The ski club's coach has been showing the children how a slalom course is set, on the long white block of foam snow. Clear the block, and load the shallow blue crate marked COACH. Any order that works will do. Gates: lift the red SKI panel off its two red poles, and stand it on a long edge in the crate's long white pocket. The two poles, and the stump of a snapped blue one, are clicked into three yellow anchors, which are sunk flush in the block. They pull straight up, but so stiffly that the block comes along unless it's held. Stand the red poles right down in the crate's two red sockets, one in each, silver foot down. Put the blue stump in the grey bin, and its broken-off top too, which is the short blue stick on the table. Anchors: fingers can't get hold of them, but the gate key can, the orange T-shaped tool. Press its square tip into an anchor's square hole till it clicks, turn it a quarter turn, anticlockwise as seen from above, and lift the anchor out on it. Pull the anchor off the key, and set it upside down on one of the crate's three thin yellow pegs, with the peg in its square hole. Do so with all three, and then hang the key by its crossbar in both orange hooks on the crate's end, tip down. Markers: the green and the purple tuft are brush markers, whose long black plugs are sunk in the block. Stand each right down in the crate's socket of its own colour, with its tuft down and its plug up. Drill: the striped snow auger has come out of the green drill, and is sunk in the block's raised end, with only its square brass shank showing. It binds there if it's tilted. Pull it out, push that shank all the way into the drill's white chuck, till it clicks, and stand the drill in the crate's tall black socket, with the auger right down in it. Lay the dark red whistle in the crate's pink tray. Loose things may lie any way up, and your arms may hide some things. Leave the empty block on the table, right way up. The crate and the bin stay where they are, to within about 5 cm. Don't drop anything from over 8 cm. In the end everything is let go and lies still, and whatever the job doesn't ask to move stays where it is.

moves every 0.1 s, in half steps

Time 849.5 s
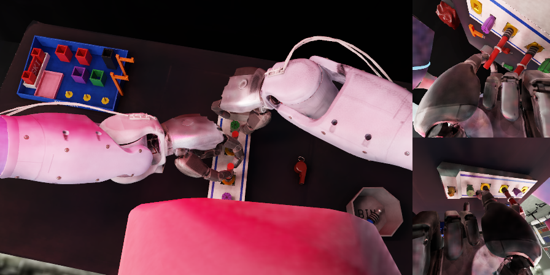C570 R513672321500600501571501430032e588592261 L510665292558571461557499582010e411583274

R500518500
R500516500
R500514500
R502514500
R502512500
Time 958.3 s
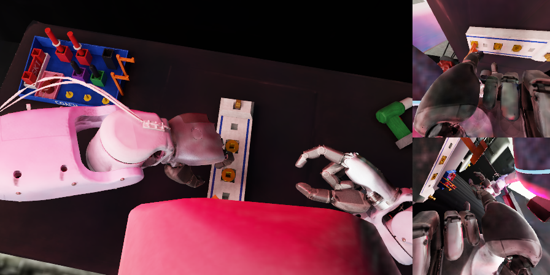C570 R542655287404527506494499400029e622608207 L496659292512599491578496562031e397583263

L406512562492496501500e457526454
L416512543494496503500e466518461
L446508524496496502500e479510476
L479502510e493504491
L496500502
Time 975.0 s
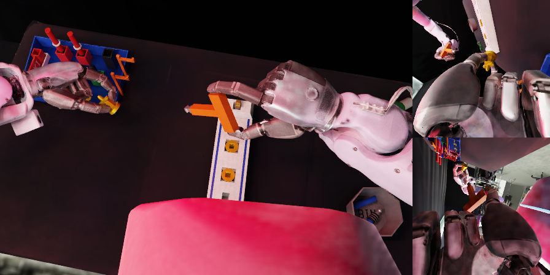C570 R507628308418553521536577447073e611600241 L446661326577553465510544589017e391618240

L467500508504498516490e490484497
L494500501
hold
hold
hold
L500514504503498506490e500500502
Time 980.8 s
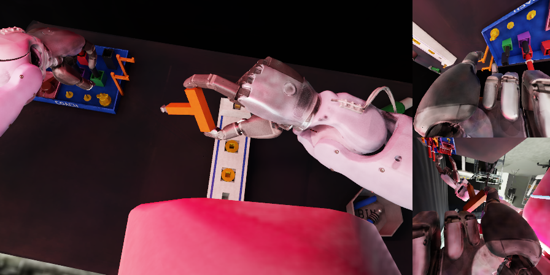C570 R495623307415551516530570435073e606595247 L434664346514599498492503600035e389604248

R411490473464506502490e455450551
R414512469459508494490e447438550
R428536465454512483490e441430547
R450562461455518471490e438422539
R480586462458524460490e433416531
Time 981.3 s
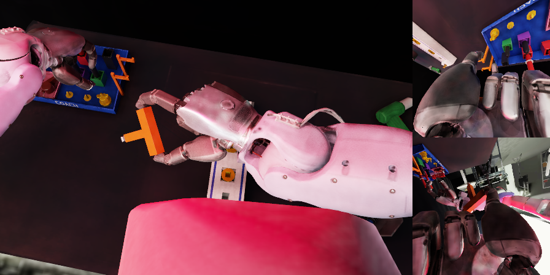C570 R478632298426567503526533409073e591577258 L434664346514599498492503600035e389604248

R515602468461528454490e430412520
R552606474466534447490e431414509
R585600483474538442490e434420499
R608584490482538444490e437428493
R616564494488536449490e444438488
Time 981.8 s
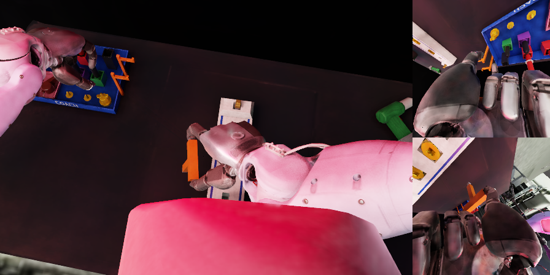C570 R497658294467595501500501400073e574557260 L434664346514599498492503600035e389604248

R608544498491532457490e452450487
R586526499494526466490e464464488
R552512498498514480490e481480492
R520504500499504494490e494494497
R504502500
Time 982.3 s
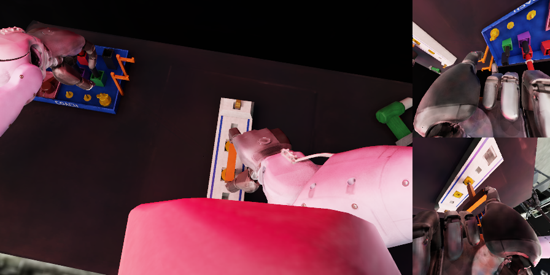C570 R513663294487599501484499401073e567549258 L434664346514599498492503600035e389604248

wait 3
R500502498
R500506498
R498508498e470492501
R498506500e464490500
R500506502
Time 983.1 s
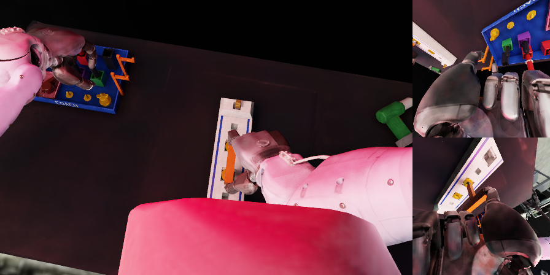C570 R512664293487599501484499401073e563548258 L434664346514599498492503600035e389604248

R500508500
R500508500
R500506500
R500506500e482500502
R500508500e482500502
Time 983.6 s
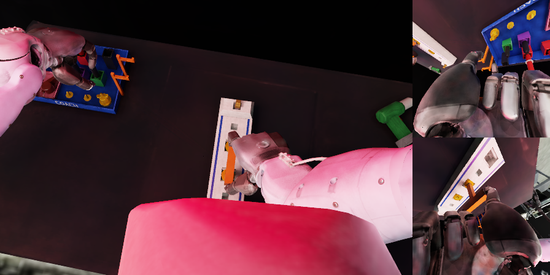C570 R512666293487599501484499401073e561549259 L434664346514599498492503600035e389604248

R500508500
R500508500
R500508500
R500508500
R500508500
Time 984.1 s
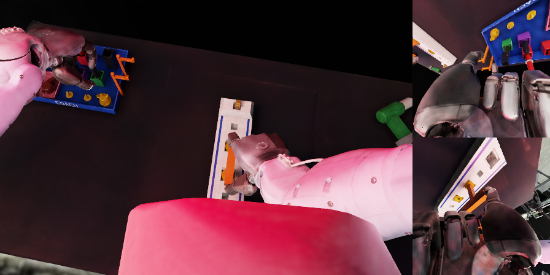C570 R512668293487599501484499401073e560550260 L434664346514599498492503600035e389604248

R500506500
hold
R500500500
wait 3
R500500502500486500490
R502500502500470500490
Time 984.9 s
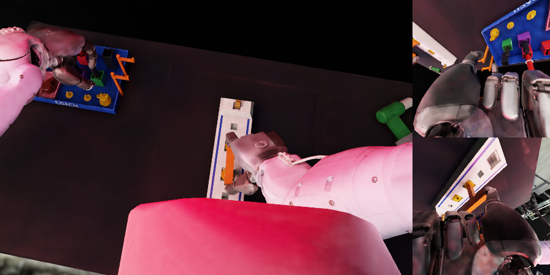C570 R512668294487599501492500400073e561551260 L434664346514599498492503600035e389604248

R502500502500466500490
R502500504500466500490
R500500504500466500490e536510502
R500500504500466500490e542514501
R502500504500466500490
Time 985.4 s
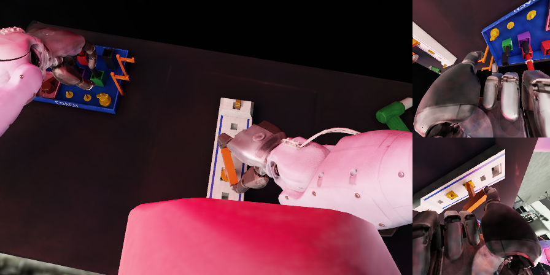C570 R512668295487599497524500403073e566552260 L434664346514599498492503600035e389604248

R500500504500466500490
R500502504500466500490e522512502
R500500504500466500490e526516503
R500500504500468500490
R500500502500468500490
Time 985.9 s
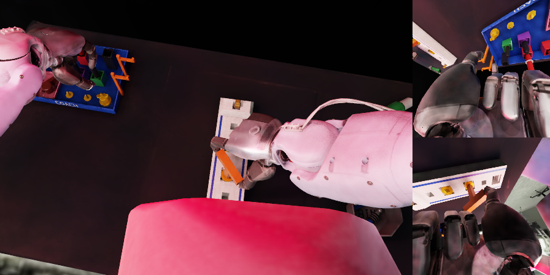C570 R512668296489599493554500416073e570554260 L434664346514599498492503600035e389604248

R498500502500466500490
R498502504500466500490
R498502504500466500490e513520507
R498500502500466498490e515522506
R498500502500466500490
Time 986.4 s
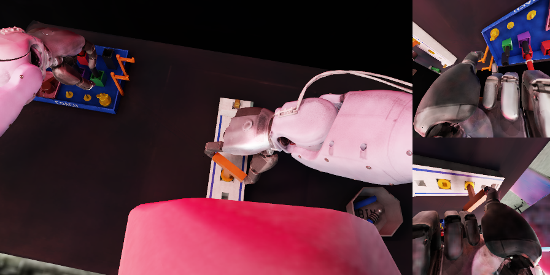C570 R512668296492599490578500437073e571558262 L434664346514599498492503600035e389604248

R498500502500466500490
R498500502500466500490
R496500502500466500490e505526510
R496500502500466500490e509528509
R498500502500466500490
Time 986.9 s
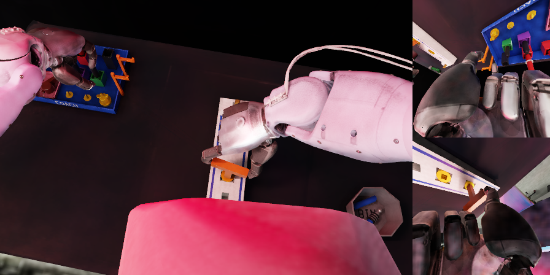C570 R511668297496599488594500466073e571563264 L434664346514599498492503600035e389604248

R498496500500484500490
R500492500
R502482500500506500490e525496493
R500476500500510500490e529494489
R502444502500516500490
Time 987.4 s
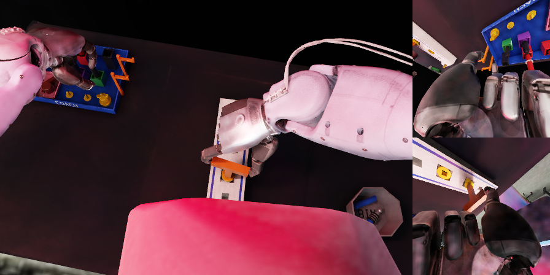C570 R511663296496599487593500464073e573562263 L434664346514599498492503600035e389604248

R502414500500522500490
R502446502502514500490
R500486502
hold
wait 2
R484496500499500508490e508512503
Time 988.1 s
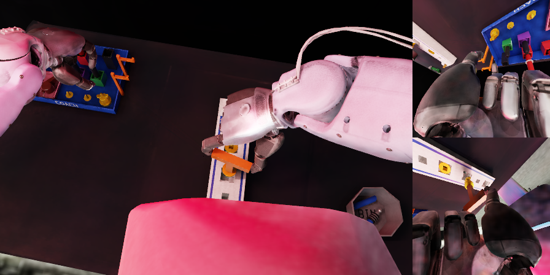C570 R510654297494599488590501457073e578557259 L434664346514599498492503600035e389604248

R446486500497502532490e525538509
R410468508498508561490e545568511
R402440523500518578490e561594506
R425418546503528584490e568606495
R467408568505536582490e567608483
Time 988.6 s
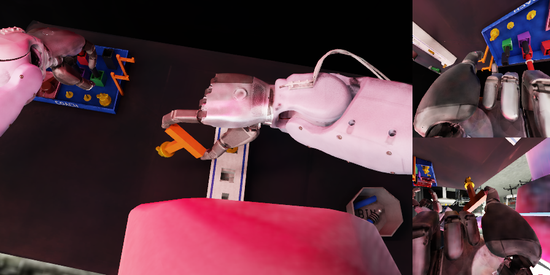C570 R490639303435576496565553446073e590576259 L434664346514599498492503600035e389604248

R508416578506540572490e558596474
R536438571506536554490e545574471
R535464545503524532490e526544479
R516488518501510512490e511516491
R502498504
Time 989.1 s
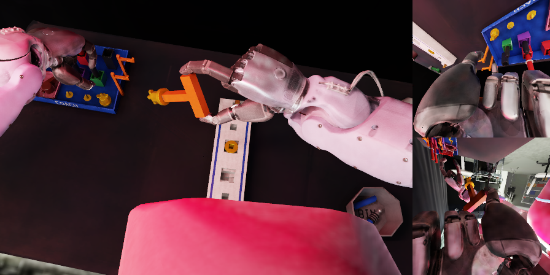C570 R495628315414550514531571437073e599591255 L434664346514599498492503600035e389605248

hold
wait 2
L507502491497500492500e500504496
L521506474485500475500e499512490
L539506452473500457500e498522482
L550494438467502439500e497530474
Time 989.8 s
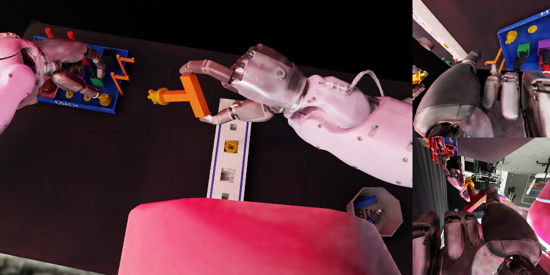C570 R495628315414550514531571437073e599591255 L440664338538591485495519598035e389608245

L546474437468502429500e497532468
L534452444472498425500e496530464
L517440456478498430500e496526464
L501444468488498443500e497520470
L496462482494498466500e498512480
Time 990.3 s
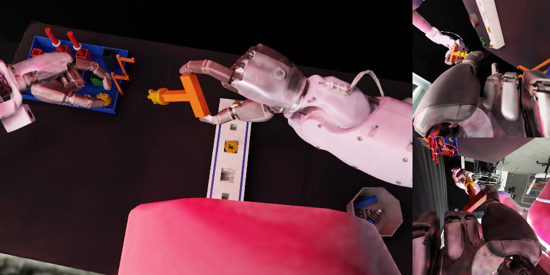C570 R495628315414550514531571437073e599591255 L446651327582550471512535593035e388614237

L497486494497498488500e499504492
hold
hold
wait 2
L508502497498500496500e502506500
L531500493492500481500e510520501
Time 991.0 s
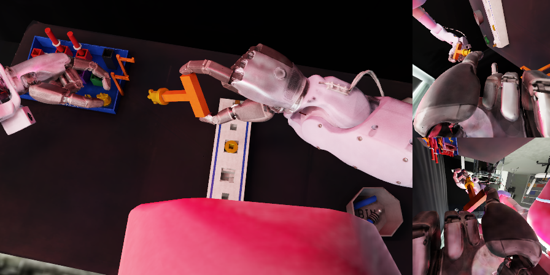C570 R495628315414550514531571437073e599591255 L448650326585543470513537592035e389617236

L559496486486500461500e522536500
L576492480478500446500e532552497
L582486477473498437500e542562494
L578480478468496427500e549568487
L567478483466494423500e556570482
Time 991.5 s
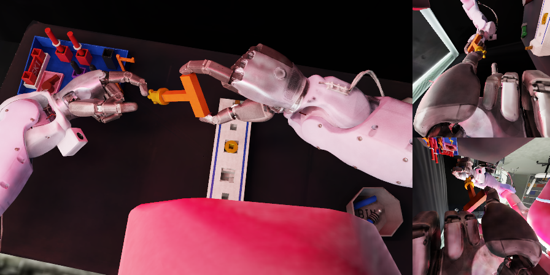C570 R495628315414550514531571437073e599591255 L467646321594482470535544583035e398631234

L551480486466492423500e560568475
L533484492468490425500e561560471
L518492496469490433500e557552472
L506498497474490442500e549540473
L502502498479492458500e538528478
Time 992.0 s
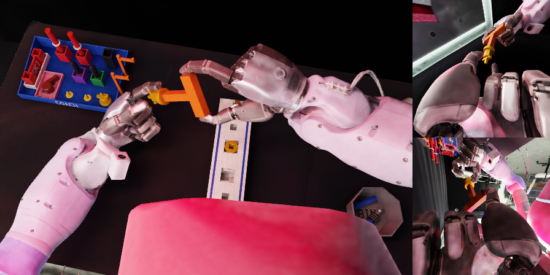C570 R495628315414550514531571437073e599591255 L473643320566426490554538575035e412644228

L500502500487494475500e523516486
L500502500497498490500e510506495
hold
hold
hold
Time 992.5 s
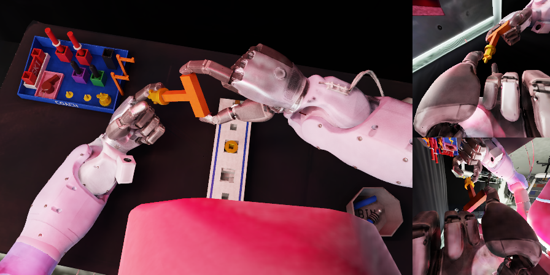C570 R495628315414550514531571437073e599591255 L472643320561421494555537575035e415646226

hold
L504490500
L506482497
L510482499
L514482499
L510488499500500500494
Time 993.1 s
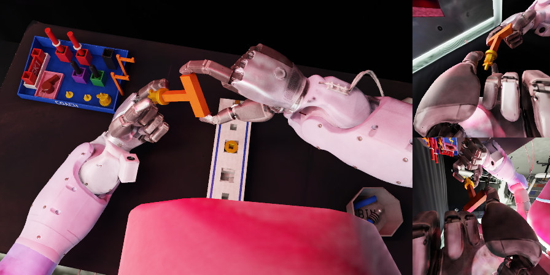C570 R495628315414550514531571437073e599591255 L475639319560420493556536575034e414646226

L506494501500500500494
L502496502500500500467
L500498500500500500470
L500500500498500500486
L500500500498500500486
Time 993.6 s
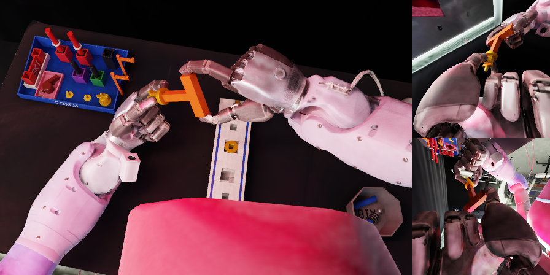C570 R495628315414550514531571437073e599591255 L475638319560420494556536575016e414646225

L500502500500500500486
L498504502
L496504502
L492506503
L490508505
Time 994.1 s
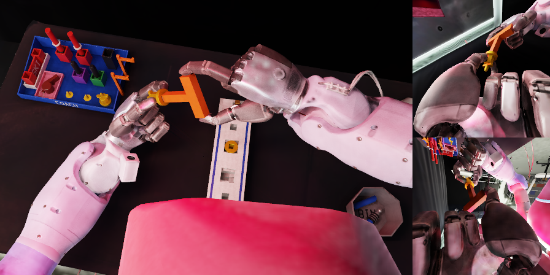C570 R495628315415550514531571437073e599591255 L475639319560420493556536575016e414646226

L490506505
L490506505
L492506503
L492506503
L492504503
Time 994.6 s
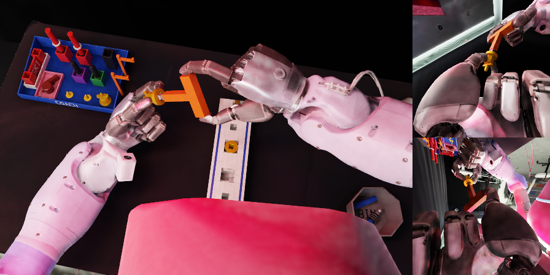C570 R495628315414550514531571437073e599591255 L473641320560420494556536575016e414646226

L494504503
L494504503
L494504503e491494507
L494504503e491492507
L492504503
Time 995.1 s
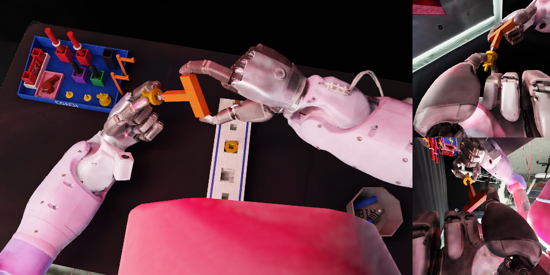C570 R495628315414550514531571437073e599591255 L471642321560420494556536575016e413645228

L492504501
L492502503
L494502503
L494504503
L496502500
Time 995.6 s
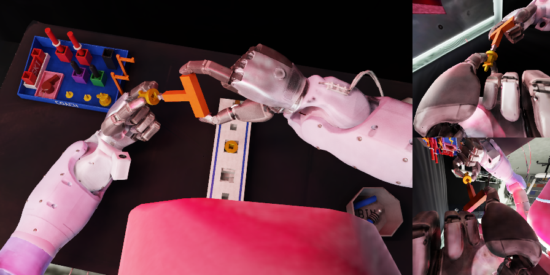C570 R495628315414550514531571437073e599591255 L470643321560420494556536575016e413644229

hold
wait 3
L505502506501502510490e491494507
L516512514502508536490e471474525
L517530528505512568490e444448544
L493550543508508592490e427422554
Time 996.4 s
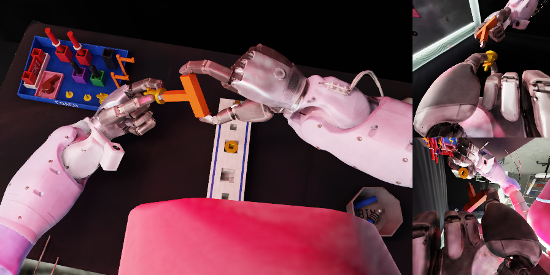C570 R495628315414550514531571437073e599591255 L473648325584447488544553573016e405636234

L442566557508500608490e419400549
L382568567508488614490e419386535
L332552568510478608490e427384516
L309528559510474591490e441396498
L326506543508474572490e459418488
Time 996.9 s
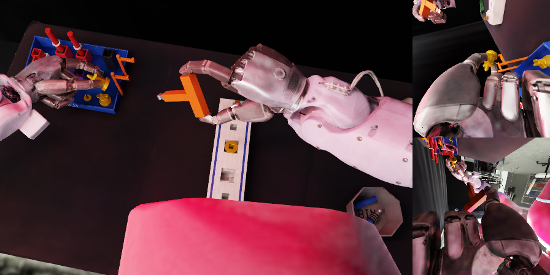C570 R495628315414550514531571437073e599591255 L436661341593538502475558578016e387610240

L384496525504482542490e477450488
L455496509501494514490e492482497
L492500501
hold
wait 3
L502516500499500508490e502500502
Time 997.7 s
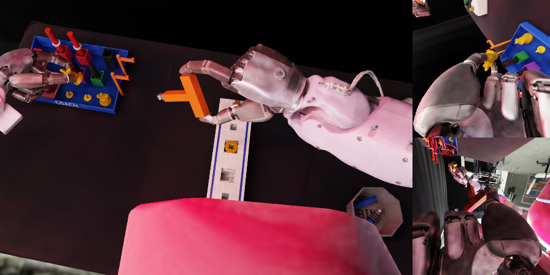C570 R495628315414550514531571437073e599591255 L426661343586550507464553577016e385605240

L502552500497498526490e505502510
L498586502495494547490e510504519
L492598505497494563490e515504527
L487588511503494570490e517502530
L486562518513494567490e518500532
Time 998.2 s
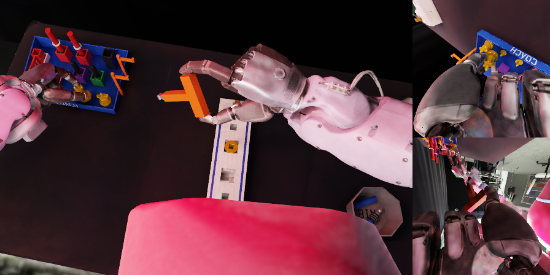C570 R495628315414550514531571437073e599591255 L423683344550586511438527574016e388605245

L488534519518496556490e515498529
L492512519519498542490e513496523
L498502514513498523490e508496515
L501498508505498508490e503498506
hold
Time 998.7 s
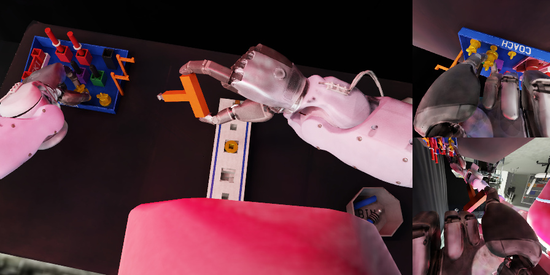C570 R495628315414550514531571437073e599591255 L422686347525594521432502574016e390605249

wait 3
L500504500
L502506500
L502506502
L500506502
L500506500
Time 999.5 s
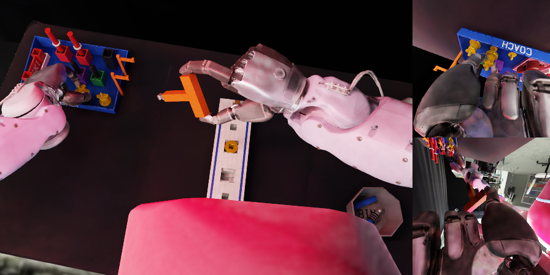C570 R495628315414550514531571437073e599591255 L422688348525594521432502574016e391605250

L500506500
L502508500
L502508500
L500508500
L500508502
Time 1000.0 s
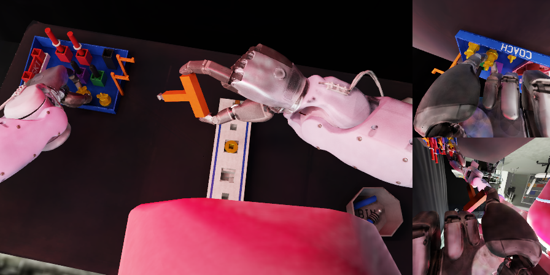C570 R495628315414550514531571437073e599591255 L422689348525594521432502574016e391606250

L500506500
Le501492506
Le501492506
hold
hold
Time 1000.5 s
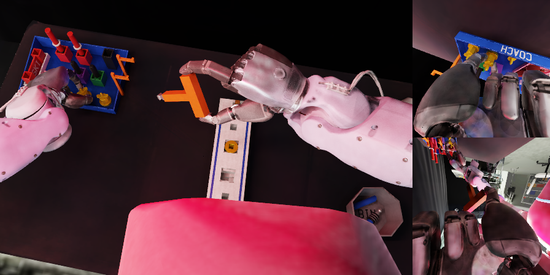C570 R495628315414550514531571437073e599591255 L422690348525594521432502574016e392606251

hold
hold
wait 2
L500504502
L500508502
L502506500500500500514
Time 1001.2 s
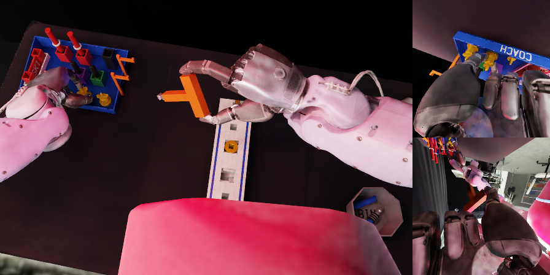C570 R495628315414550514531571437073e599591255 L422691348525594521432501574016e392606251

L502504498500500500512
L502502500500500500510
hold
hold
hold
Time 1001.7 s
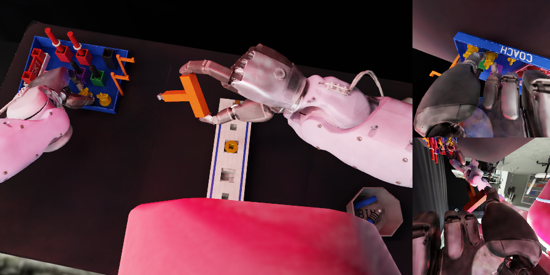C570 R495628315414550514531571437073e599591255 L422691348525594521432501574023e391605251

L500460498
L500420498
L494410503500498502512
L496418502500500500512
L498420500500500500507
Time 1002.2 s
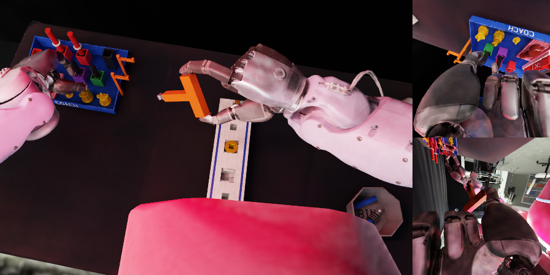C570 R495628315414550514531571437073e599591255 L423672348525594521433502574034e387598248

L496422500
L498454500
L496486502
hold
hold
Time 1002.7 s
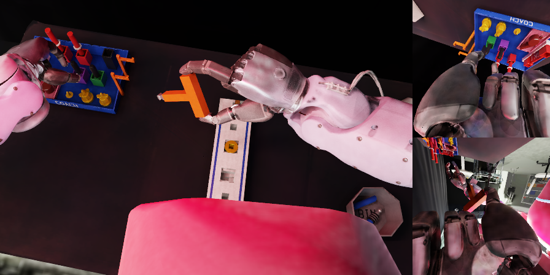C570 R495628315414550514531571437073e598590255 L422664348525595521432501574034e385592247

hold
R496500500496502500490e498498502
R488500503490506499490e494490505
R479504506481510496490e487480511
R471512507473514493490e480470516
R468524505468518487490e474462517
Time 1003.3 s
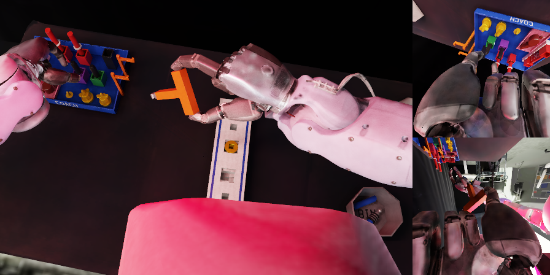C570 R491630317418555514527558423073e595585257 L422664348525595521432501574034e385592247

R474536503464524480490e470454517
R486552500461528474490e467448516
R501566494460530468490e463444514
R521576490461534460490e461442510
R543578485467536455490e462442506
